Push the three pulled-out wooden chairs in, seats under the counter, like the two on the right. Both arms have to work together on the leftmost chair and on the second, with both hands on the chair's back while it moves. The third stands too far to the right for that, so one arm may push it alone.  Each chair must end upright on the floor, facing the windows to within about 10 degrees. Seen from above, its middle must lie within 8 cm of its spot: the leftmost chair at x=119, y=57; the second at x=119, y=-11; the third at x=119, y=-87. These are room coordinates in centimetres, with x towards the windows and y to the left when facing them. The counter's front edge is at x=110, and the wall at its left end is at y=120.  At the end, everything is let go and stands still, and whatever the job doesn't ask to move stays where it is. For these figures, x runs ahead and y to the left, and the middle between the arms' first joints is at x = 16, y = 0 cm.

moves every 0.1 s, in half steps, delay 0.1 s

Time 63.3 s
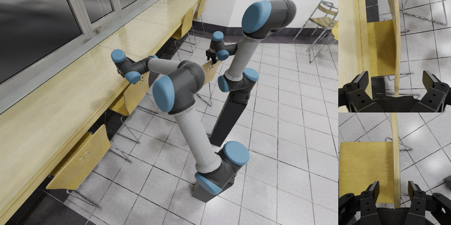C553 R594701538509594534558523422047 L429687460497592538585523452085

R525500526497498505500
R525498526499496504500
R524498524499496504500
R519498521
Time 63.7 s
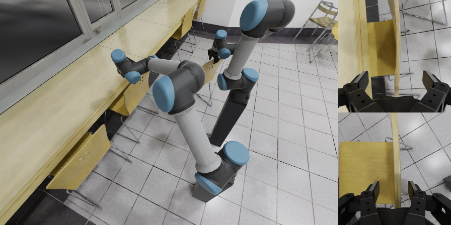C553 R598702542505594532559523423047 L429687460497592538585523452085

R519500519499498503500
R519500521497498503500
R519500519
R514500517
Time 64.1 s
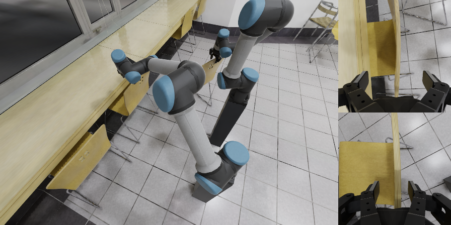C553 R602702545503595531560523424047 L429687460497592538585523452085

R507500510501500502468
R502498508501500502468
R502498506503500501470
R501498504502500499485
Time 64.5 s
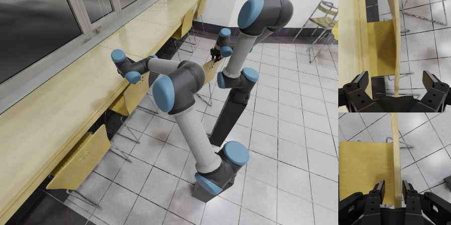C553 R603702546501595530560523424022 L429687460497592538585523452085

R500496506
R499498504
R501498504
R501498504
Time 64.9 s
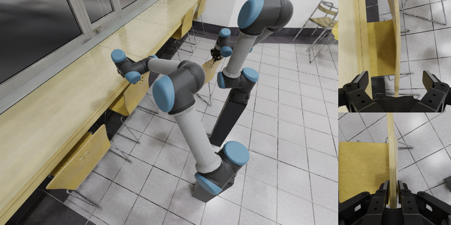C553 R603702546502595531560523424014 L429687460497592538585523452085

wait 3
R499498509
R498498513
R497498524500496500500
R495496531
R493496536500494500500
R493498536
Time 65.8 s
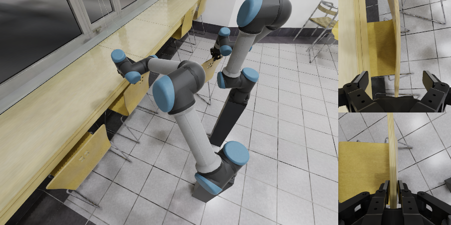C553 R603702550501595530562523425014 L429687460497592538585523452085

R493498536500494500500
R493498536
R493496536501494502500
R493498530
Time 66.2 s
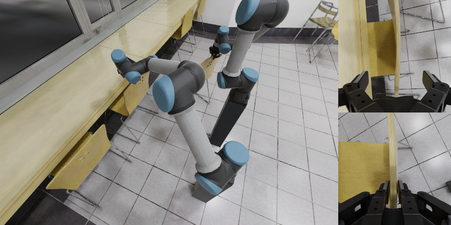C553 R602702556501595530564523426014 L429687460497592538585523452085

R493498530501496502500
R491498532502496499500
R491498537
R491498537502494499500
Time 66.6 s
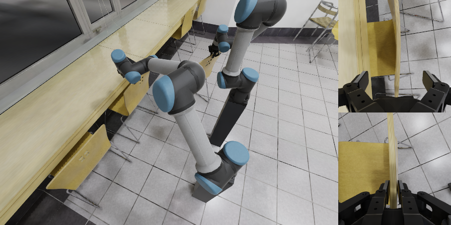C553 R601702561500595530565523428014 L429687460497592538585523452085

R493498536
R493498536500494500500
R490498535
R491498530500496500500
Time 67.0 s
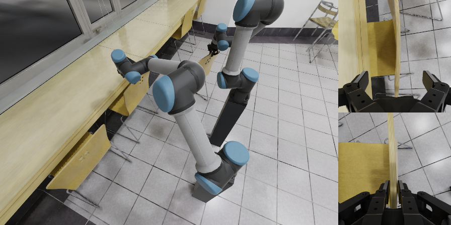C553 R600702567499595530567523430015 L429687460497592538585523452085

R490498528501496502500
R491498530501494502500
R488498535
R488498535502496499500
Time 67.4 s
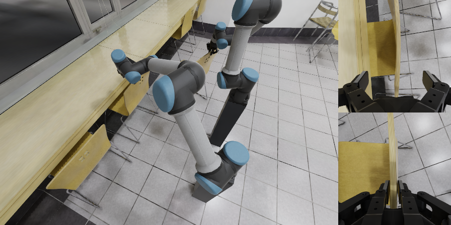C553 R598702572498595530569523431014 L429687460497592538585523452085

R488498535502496499500
R490498535502494499500
R490498535
R490500528501496502500
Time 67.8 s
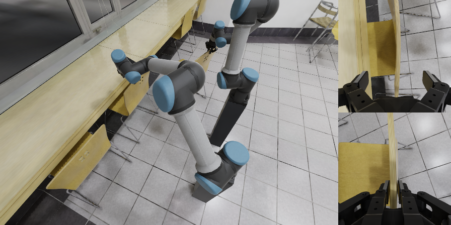C553 R597702578498595530571523433014 L429687460497592538585523452085

R488500529501496502500
R486498530500494500500
R486498534
R485498532500496500500
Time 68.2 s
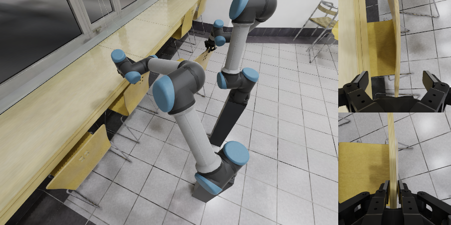C553 R595702583497595530572523435014 L429687460497592538585523452085

R486500534501496502500
R485500532501494502500
R483498533
R486498528502496499500
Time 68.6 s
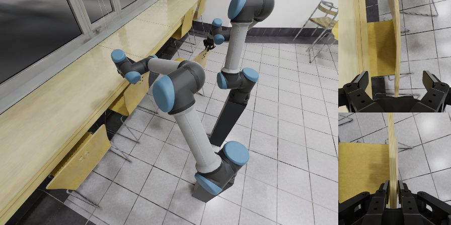C553 R593702589496595530574523437015 L429687460497592538585523452085

R484498528502496499500
R484500528
R481500531500494500500
R483500531
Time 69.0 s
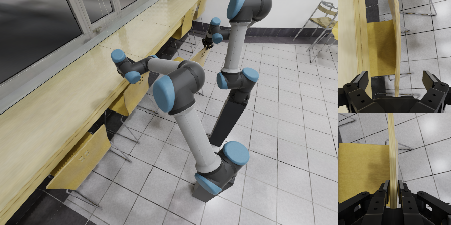C553 R591702594496595530575523438015 L429687460497592538585523452085

R483498531500494500500
R481498531
R481500531501494502500
R483500526
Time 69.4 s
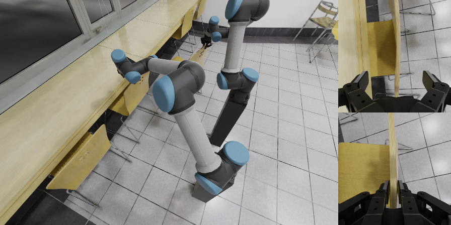C553 R589702599495595530577523440014 L429687460497592538585523452085

R483500526
R481500527500496500500
R478500530
R478500530
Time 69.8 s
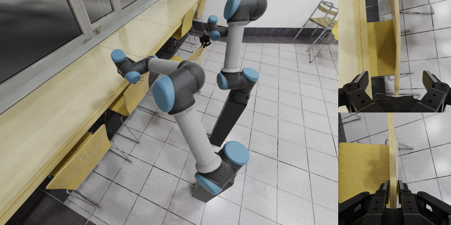C553 R586702604494595530578523442014 L429687460497592538585523452085

R478498530501496502500
R478500530
R478500528500494500500
R481500525
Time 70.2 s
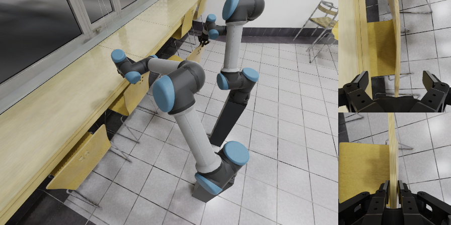C553 R583702609493595529579523443015 L429687460497592538585523452085

R480500523
R478500524501496502500
R475500527
R475500527501494502500
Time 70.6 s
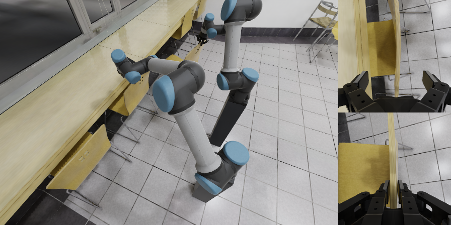C553 R580702613493595529580523445014 L429687460497592538585523452085

R475500527
R475500527500496500500
R473500528500496500500
R476500524
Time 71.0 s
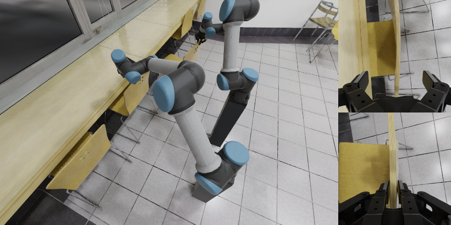C553 R577702618492595529581523447014 L429687460497592538585523452085

R476500522
R476500522500496500500
R472500524
R472500524500494500500
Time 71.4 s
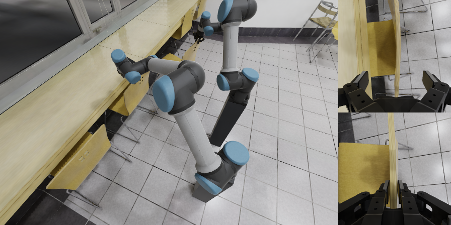C553 R573702622492595529582523448015 L429687460497592538585523452085

R472500524
R472500526
R472500526501496502500
R475502521
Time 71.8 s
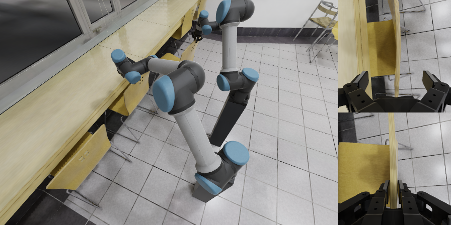C553 R569702627491595529583523450014 L429687460497592538585523452085

R474502519
R473502519500496500500
R469500522
R469500522
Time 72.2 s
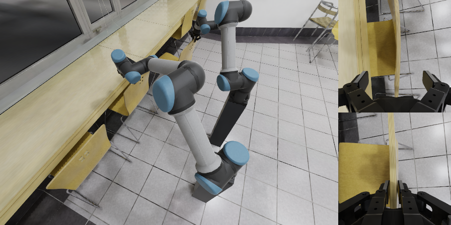C553 R566702631490595529584523451015 L429687460497592538585523452085

R469500522500496500500
R469502522
R469502522
R473502519501496502500
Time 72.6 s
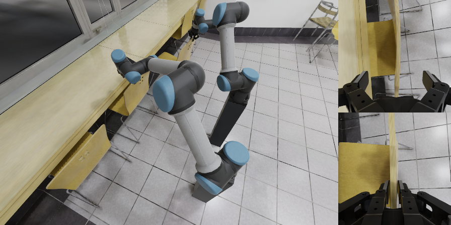C553 R561702635490595528585523453014 L429687460497592538585523452085

R472502517
R472502517
R469502520500498500500
R469502520
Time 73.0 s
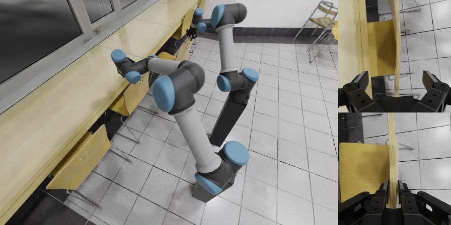C553 R557702639489595528586523454015 L429687460497592538585523452085

R467502521500496500500
R466502519
R466502519500496500500
R471502515
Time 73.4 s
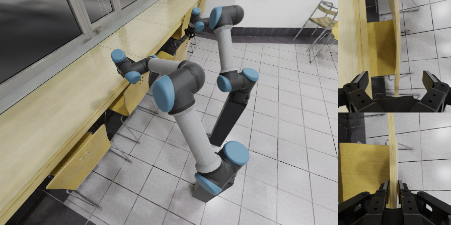C553 R553702643489595528586523455015 L429687460497592538585523452085

R471502515502496499500
R469502516
R466502519
R466502519500496500500
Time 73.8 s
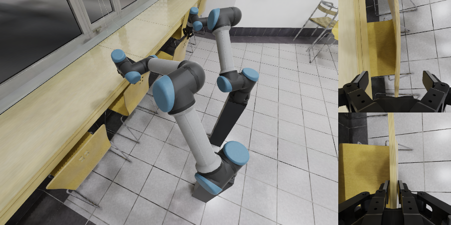C553 R549702646489595529587523457015 L429687460497592538585523452085

R468502519
R466502517
R466502517502498499500
R469502514
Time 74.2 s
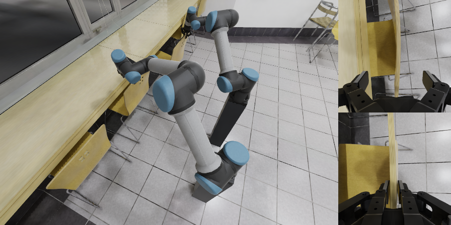C553 R544702650489595529588523458015 L429687460497592538585523452085

R471502515502496499500
R469502516
R466502517502496499500
R466502517
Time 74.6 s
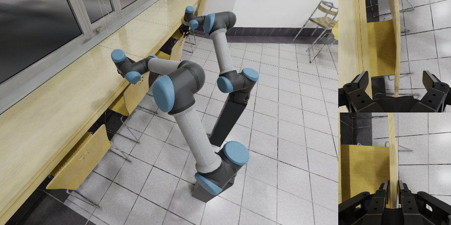C553 R540702653489595530588523459014 L429687460497592538585523452085

R466502517504498501500
R466502517
R468502517504496499500
R469502514
